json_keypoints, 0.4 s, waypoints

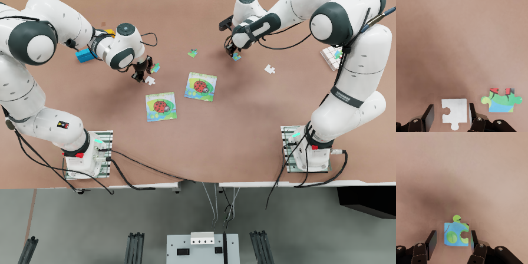R 487 -219 32, -1 0 -100, 57 -82 -1, 53. L 359 255 34, 0 0 -100, 84 -55 0, 53. Camera -300 -1 1165, 30 0 -96, -3 -100 -1
{"right": {"points": [488.4, -218.6, 151.6, 466.0, -188.4, 31.9, 507.5, -248.9, 31.4]}, "left": {"points": [358.4, 255.2, 153.6, 389.0, 235.1, 33.7, 328.1, 274.9, 33.5]}}

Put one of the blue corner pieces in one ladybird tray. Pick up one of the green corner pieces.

{"right": {"points": [492.9, -217.3, 130.8, 472.1, -187.5, 10.7, 513.3, -248.2, 10.9]}, "left": {"points": [361.2, 253.9, 132.8, 392.0, 233.9, 12.9, 331.2, 273.6, 12.7]}}
